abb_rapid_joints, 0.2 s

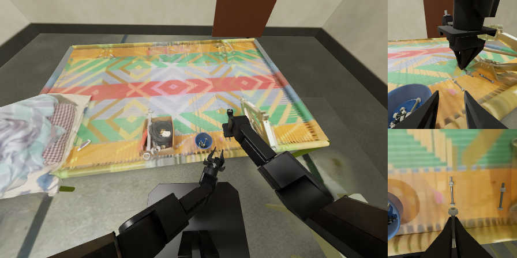R joints -15 17 31 -79 -20 -22 76, 521 -197 89, 17 -5 -98, 7 -100 6, 3. L joints 0 6 -57 54 16 29 36, 424 -124 94, 91 -41 0, -41 -91 1, 34. Torso joints 120. Base. Camera 216 25 699, 48 -4 -87, -3 -100 3
T_ROB_R: MoveAbsJ [-14.8,16.7,30.8,-79.5,-19.9,-21.9,75.9], vmax, fine, tool0;
T_ROB_R: g_MoveTo 3.3;
T_ROB_L: MoveAbsJ [0.1,6.5,-57.2,53.9,16.3,29.2,36.1], vmax, fine, tool0;
T_ROB_L: g_MoveTo 34.2;
Set_torso [120.0];
Set_base [0.0,0.0,0.0];

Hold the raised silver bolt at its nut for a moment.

T_ROB_R: MoveAbsJ [-12.7,11.0,28.6,-80.9,-13.9,-35.4,77.6], vmax, fine, tool0;
T_ROB_R: g_MoveTo 0.0;
T_ROB_L: MoveAbsJ [0.6,6.9,-57.2,52.9,16.5,29.2,36.1], vmax, fine, tool0;
T_ROB_L: g_MoveTo 35.1;
